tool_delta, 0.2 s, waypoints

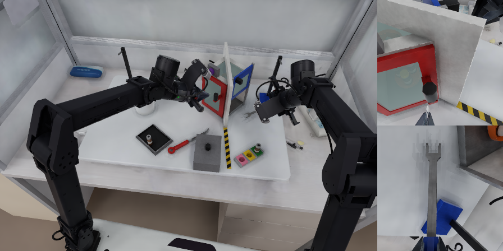R 277 617 580, -18 82 55, -43 -57 70, 12. L 43 551 563, 76 52 38, 45 -1 -89, 0. Camera 710, -2 78 62, 100 2 0

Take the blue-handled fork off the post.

R511492499498507522488 L500500500500500500500
